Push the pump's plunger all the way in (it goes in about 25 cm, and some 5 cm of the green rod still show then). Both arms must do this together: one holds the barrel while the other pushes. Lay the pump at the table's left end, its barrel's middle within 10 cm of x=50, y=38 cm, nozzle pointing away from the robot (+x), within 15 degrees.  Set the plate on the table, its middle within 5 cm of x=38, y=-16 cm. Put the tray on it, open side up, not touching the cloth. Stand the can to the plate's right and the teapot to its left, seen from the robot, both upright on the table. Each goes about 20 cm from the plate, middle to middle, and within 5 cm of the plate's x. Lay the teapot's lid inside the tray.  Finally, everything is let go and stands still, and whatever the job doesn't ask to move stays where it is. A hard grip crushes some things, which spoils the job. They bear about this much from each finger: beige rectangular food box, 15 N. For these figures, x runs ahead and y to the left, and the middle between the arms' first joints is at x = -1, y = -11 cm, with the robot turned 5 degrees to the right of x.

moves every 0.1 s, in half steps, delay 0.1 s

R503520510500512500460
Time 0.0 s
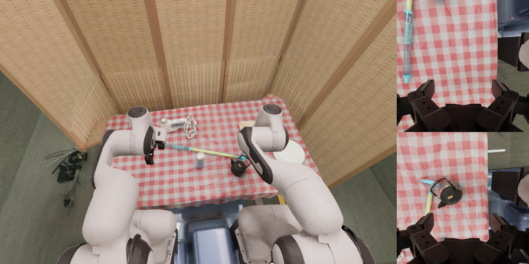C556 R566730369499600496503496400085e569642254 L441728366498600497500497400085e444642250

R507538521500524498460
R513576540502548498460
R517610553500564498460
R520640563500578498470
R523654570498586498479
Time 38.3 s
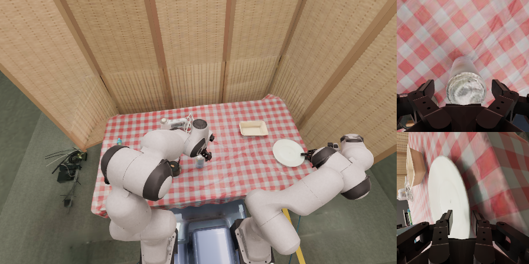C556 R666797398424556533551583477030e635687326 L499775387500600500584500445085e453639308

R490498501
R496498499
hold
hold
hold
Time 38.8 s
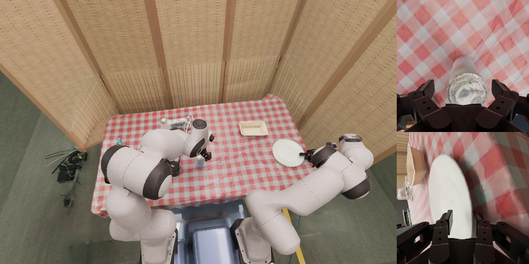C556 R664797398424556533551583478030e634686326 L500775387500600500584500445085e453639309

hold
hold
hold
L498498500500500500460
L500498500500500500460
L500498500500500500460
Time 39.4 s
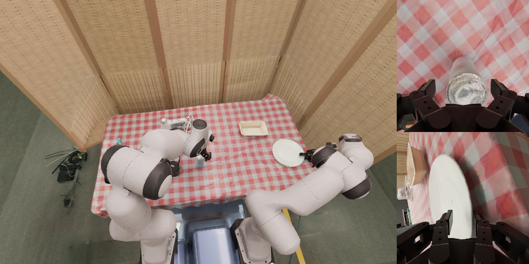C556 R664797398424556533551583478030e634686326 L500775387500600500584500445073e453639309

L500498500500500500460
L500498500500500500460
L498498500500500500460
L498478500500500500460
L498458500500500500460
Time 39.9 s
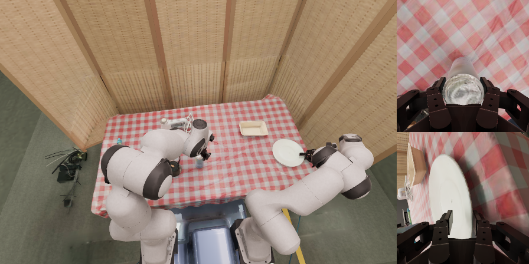C556 R664797398424556533551583478030e634686326 L500775387500600500584500445051e453639308

L506430499500500500460
L512404498
L551412498498498500490
L587430499498496500490
L631460499498492498490
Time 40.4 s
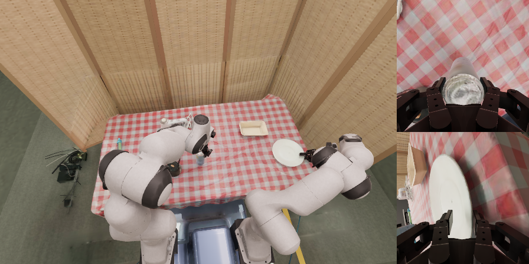C556 R664797398424556533551583478030e634686326 L504764389499600501585501447051e454638304

L662484496496488498490
L671500502494488499490
L670510508492486499490
L659514514492486499490
L647514519492486499490
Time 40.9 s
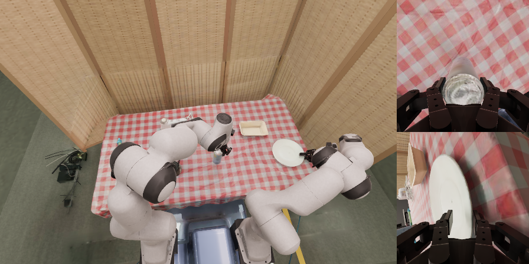C556 R664797398424556533551583478030e634686326 L532761387501600503588501453051e458641312

L631518519494488501490
L619522519494490501490
L597536516496492503490
L579548516496492503490
L551556513496494503490
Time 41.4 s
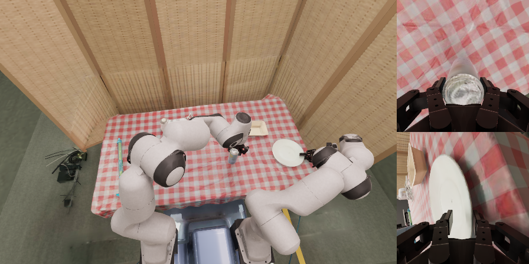C556 R664797398424556533551583478030e634686326 L553765388502600501591499459051e465648325

L531560512498496504490
L517552510
L513542510
L513524510
L515512508
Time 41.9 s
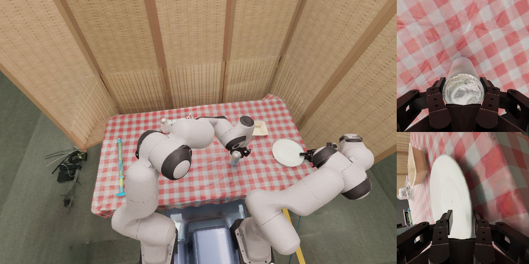C556 R664796398424555533551583478030e634686326 L555774389500600499592499461051e468654331

L515504508
L513502508
L513502506
L511502505
L512504503
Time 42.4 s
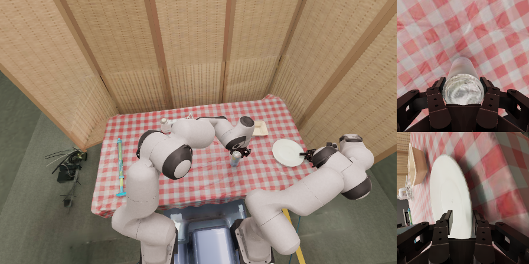C556 R664796398424555533551583478030e634686326 L556774389500600500592499461051e469654331

L508504503
L504504502
hold
hold
hold
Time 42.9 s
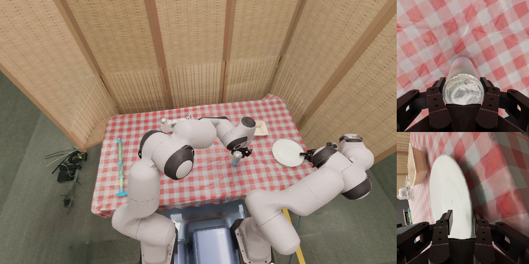C556 R664796398424555533551583478030e635686326 L557775390500600500592500461051e470655331

hold
hold
hold
R498500498498500500470 L500498498498502500528
R500500498498500500470 L500498498498502500528
R500500498498500500474 L500498498498502500528
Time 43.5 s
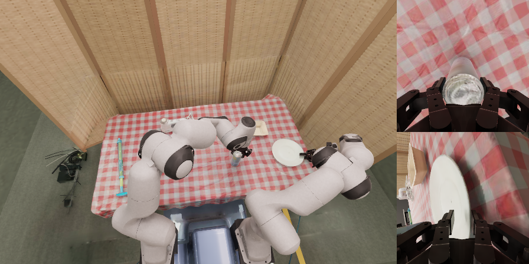C556 R664797398424555533551583478017e634686326 L557775390501600500592500461057e470655331

R500500498498500500483 L498500498498502502522
R500500498498500500492 L497478494498502502513
R500506498498502498493 L495456493498502502505
R502488496498502498493 L491420493
R502468496 L483390490
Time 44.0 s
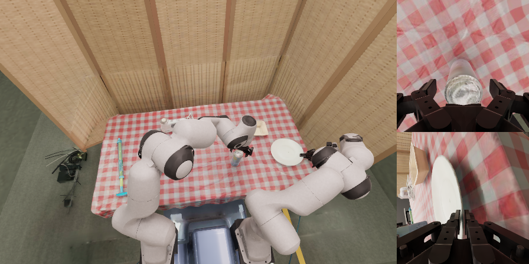C556 R664796399423555533551584479007e634685326 L558771391501600501592500461079e469653329

R501428496 L443392485
R501392496 L406406480
R472362494498498498494 L356432472
R441342490498490500495 L321452463
R399334487498482502495 L298462454
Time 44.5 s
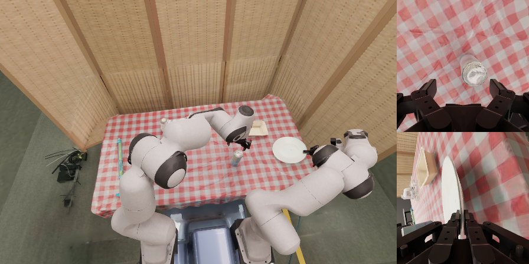C556 R665781400424556532552583480005e630678324 L546754392502600501592499460079e463645318

R371334488498478504495 L292464451
R350340487498474504495 L293466449
R343348484498474504495 L297466450
R333366481498472504495 L298468452
R326382476498470504495 L301472450
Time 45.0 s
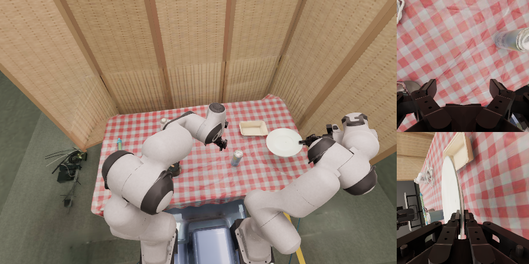C556 R643755402419555519554583489005e617660322 L511748388500600499592500460079e454637297

R316406475498468504495 L303476451
R310424474498466504495 L305482449
R306446473498464504495 L309488447
R304460473498464502495 L313492448
R306472473500464502495 L317496447
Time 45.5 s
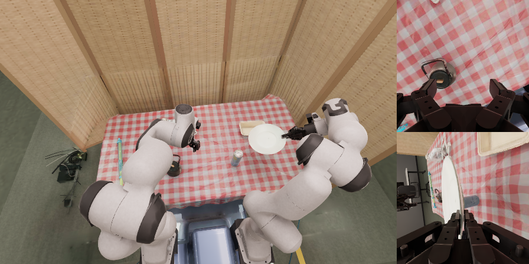C556 R610742402415553500553585500005e602649320 L475745385499600500592501460079e450635278

R308480472500464502495 L319498449
R312488474502464502495 L327500450
R315492477502464500495 L333502452
R317494481504466501495 L362502456
R317494483504466501495 L390502462e492506469
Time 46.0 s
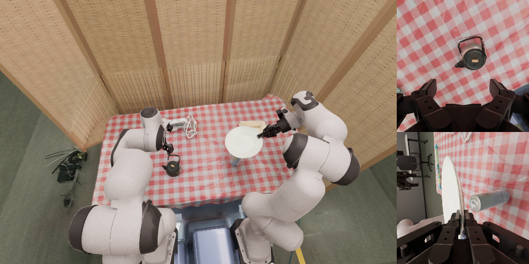C556 R576741400417552478550586512005e591645321 L443744380500600501592500461079e449636270

R316494485504468502495 L438502468e493504475
R318494487502468502495 L471502474
R322510489502470502495 L493502477
R326526492500470502495 L499502478
R354570493498474504495 L499502478
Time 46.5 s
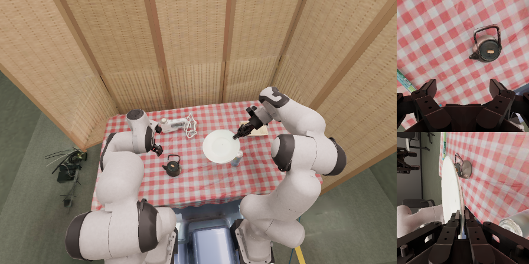C556 R542742399425552459546585525005e583645326 L435744379500600501592500461079e448636268

R379608497497478506495 L501502478
R428638499495484505495 L501502480
R466654502495488505495 L500500486
R489648505499492506495 L499500492
R499638508501494508495
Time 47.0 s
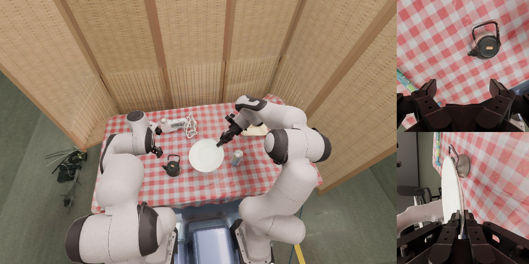C556 R526765397430552450543586528005e583654338 L435744376500600500592500460079e448637266

R501620508501494506495
R497606508501494506495
R493592509503494504495
R491580509503494504495
R491566507503496504495
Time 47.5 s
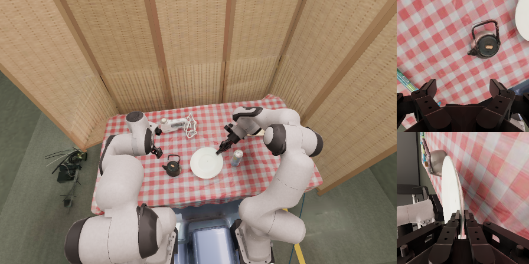C556 R527787398431551449542586528005e587666350 L435744376500600500592500460079e448637265

R491556507503496504495
R493542505503496504495
R493534505505496505495
R495522505506496503495
R495514505506496503495
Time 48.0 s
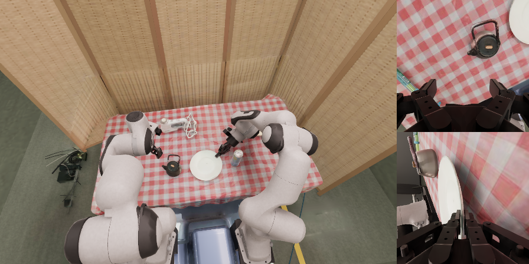C556 R527795398430549448541587527005e588672354 L435744376500600500592500460079e448637265

R496510503506496501495
R496510503506496501495
R496510503506496501495
R498510504506496501495
R498510504
R498510502 L499498504
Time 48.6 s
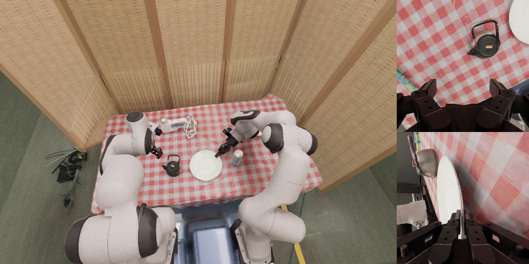C556 R527795398430549448540587529005e588673355 L435745376500600500592500460079e448637266

R498508502 L499498504
R500508500 L499498504
R500506500
R500506500
hold
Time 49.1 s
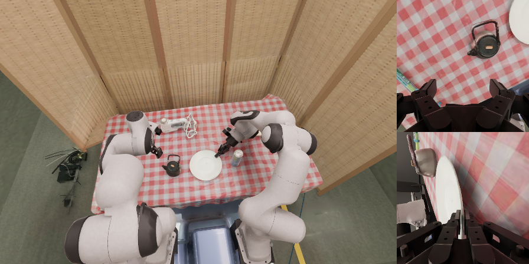C556 R526796399430550448540587530006e588673355 L435744376500600500592500460079e448637266

hold
hold
hold
hold
R500498498500502500526 L519506510501498496460
R500498498500502500526 L540512521501496494460
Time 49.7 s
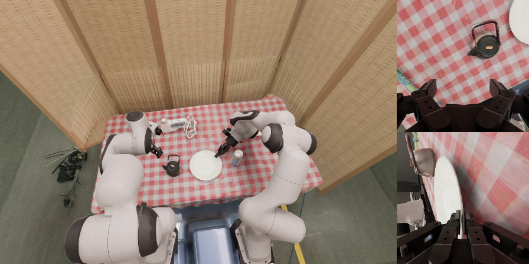C556 R526797399431550448540586530008e588673355 L435744376500600500592500460076e448637268

R500498498500502500524 L577524544500492486460
R497488494496500503515 L609534564501488480460
R521488511498500502506 L635546582499486474469
R545490528 L648552591498484471478
R575464546501502496500 L653556596498484469487
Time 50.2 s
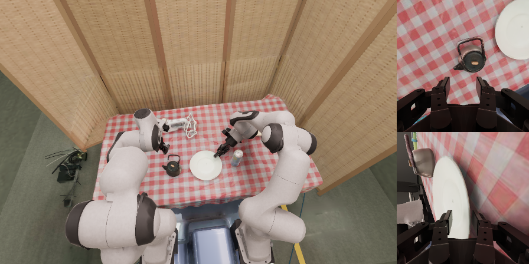C556 R526797399431551449540586531031e588673354 L452749385511599500593490464031e446635278

R601436561505502491500 L655558600498482469500
R613392559508502483500 L655556600496482469500
R611348548511502477500 L655556600496482469500
R607320532516500468500 L654554602496482469500
R605308517519500460500 L654554604496482469500
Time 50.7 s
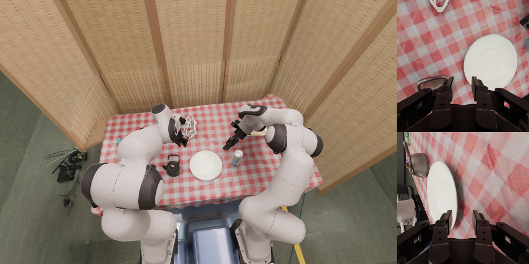C556 R545785412436563456549577540031e589665348 L480758401528596499592473472027e448637301

R610330488527500449500 L654554604496482469500
R620358459532502440500 L654554604494482469500
R616408416539506432500 L654552606494482469500
R606448382543508429500 L656552607494482467500
R581474341543508429500 L656550609494482467500
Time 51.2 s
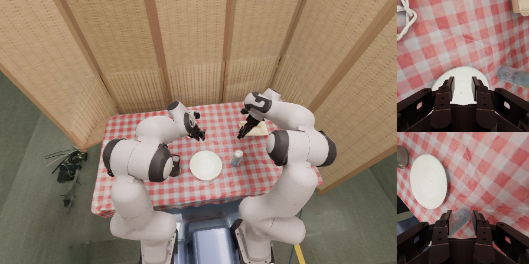C556 R566763414465591476570542558031e579646325 L507768416544590498588456481027e452646324

R562484310541508431500 L658550609494482467500
R541484320533510444500 L657550611494482467500
R527482338528510455500 L659548611494480467500
R519482385518510472500 L661548613492480465500
R516484425510512483500 L661546613492480465500
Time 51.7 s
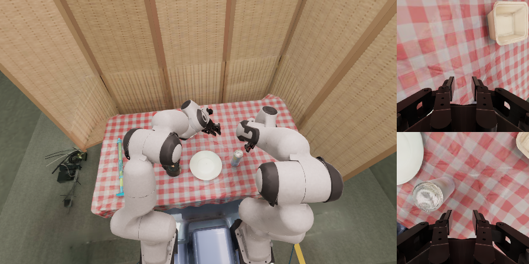C556 R573762390496600498577504564031e564635296 L534777431559581497580441489027e459662343

R512488457505512493500 L655542612492482467500
R507492475501512496500 L649540612492482467500
R505496480498510498500 L627530599494484471500
R502498482498510500500 L604520586493486473500
R502498484498508500500 L567506563495488479500
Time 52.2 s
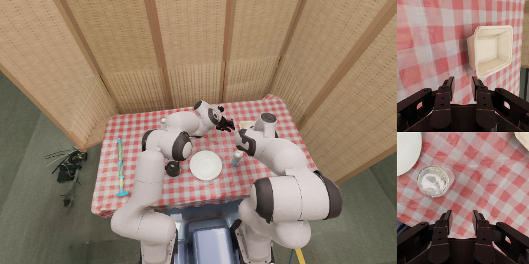C556 R575761386500600501579500562031e560635287 L558787445569572498572431497027e466682355

R502496486498506500500 L539492545496492483500
R501496490 L520482533496494485500
R499496494 L513474524498494488500
R499498496 L510474517497494490500
R498498498 L510476513497494490500
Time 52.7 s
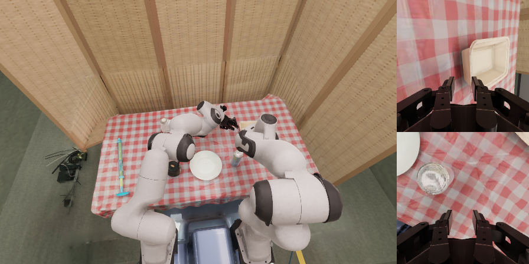C556 R575761385501600501580499560031e559635286 L562788450572569500569428498027e468691358

L507480509497496492500
L503488504497498494500
L500496502
hold
hold
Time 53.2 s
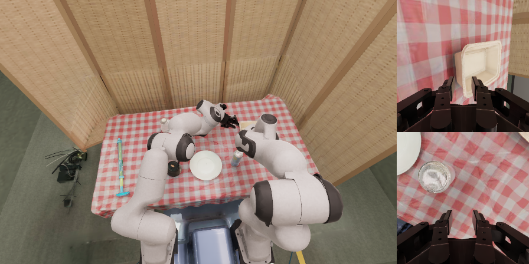C556 R575761384500600500580500559031e559635285 L563785451575567500567425501027e468691358

hold
hold
hold
hold
hold
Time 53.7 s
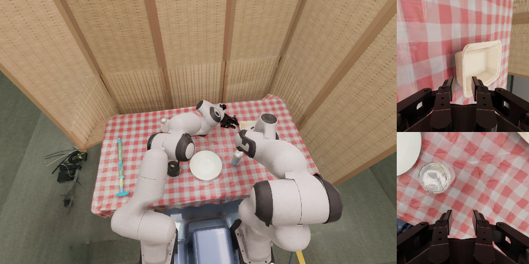C556 R575761384500600500580500560031e559635285 L563786451575566500566425501027e468692359

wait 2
L512510498502498502500
L525520497502496502500
L537530497502494502500
L547538498502492502500
L548540504502490502500
L545538508502490500500
L539534513502492500500
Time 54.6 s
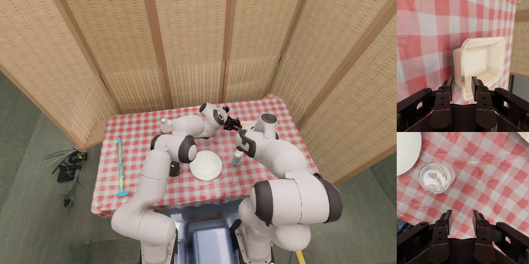C556 R575761384500600500580500560031e559635285 L570791448575567500567425502027e471695358

L532530516504492501500
L526526517504492502500
L524524517504492502500
L520520515504494502500
L516520514504494502500
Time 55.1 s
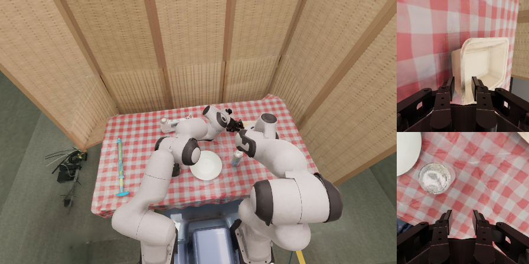C556 R575761384500600500580500560031e559635286 L575795449575566500566425503027e474701359

L512516514503494504500
L508512513503494504500
L505508511503496504500
L503506510503496504500
L503506510503496504500
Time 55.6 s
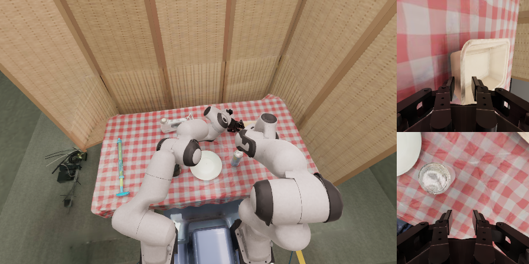C556 R575761384500600500580500560031e559635286 L576796449576565501565424503027e476703359

L501508508503496504500
L501508506503496504500
L501508504
L500504502
hold
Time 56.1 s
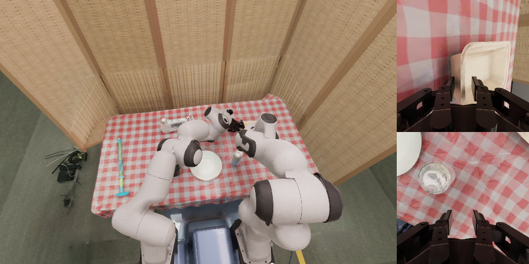C556 R575761384500600500580500560031e559635286 L576797450575566503566425504027e476704358

hold
hold
hold
hold
hold
L498500498500500500486
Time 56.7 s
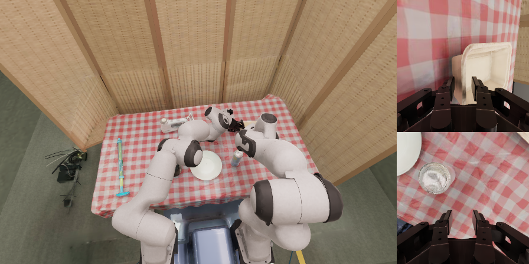C556 R575761384500600500580500560031e559635286 L576797450574567504567425503027e477704358

L498500498500500500486
L498500498500500500489
hold
hold
hold
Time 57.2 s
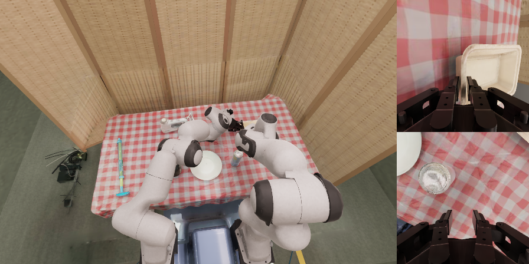C556 R575761384500600500580500560031e559635286 L576797451574567504567425503013e477704358

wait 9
L500482500
L500466500
L500438500
L498414498
L499406496
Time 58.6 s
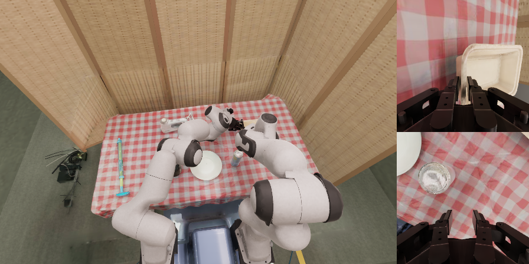C556 R575761384500600500580500560031e559635286 L577792451575566505566425503013e476701358

L495408491
L493438489
L492468487494504501500
L492490485494504503500
L492500487494504501500
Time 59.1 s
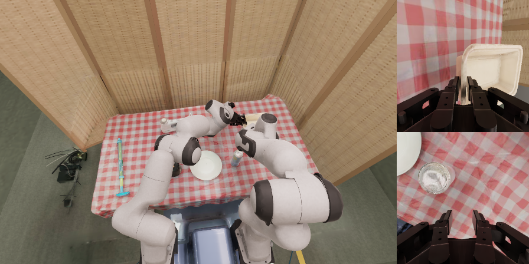C556 R575761384500600500580500560031e559635286 L577780452575566506566425502013e475693356

L493500489494504501500
L495496491494504501500
L497492496
L498492498
L498494500
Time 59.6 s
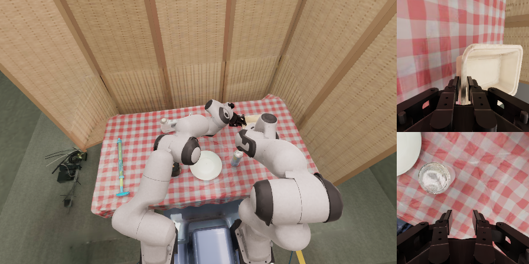C556 R575761384500600500580500560031e559635286 L576781450574567503567426503013e475693356

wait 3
L502504500
L502502500
L504502501
L504502501
L504502501
hold
hold
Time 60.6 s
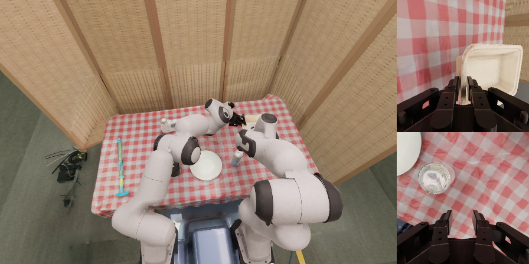C556 R575761385500600500580500560031e559635286 L576780450574567502567426503013e474692356

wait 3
L480500499502496500500
L460500495
L421500484502492502500
L386496473502490502500
L352492455502488502500
L330488438502488502500
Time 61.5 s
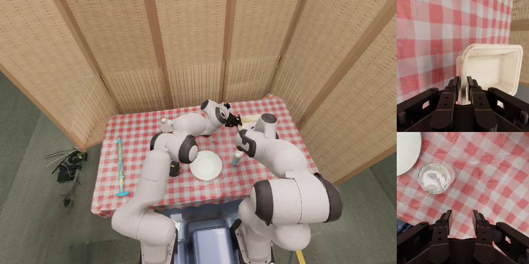C556 R575761385500600500580500560031e559635286 L564782450572569506568427507013e468685355

L323486415501488504500
L322486397501488504500
L330486378501488506500
L336488364503488508500
L345488353503488510500
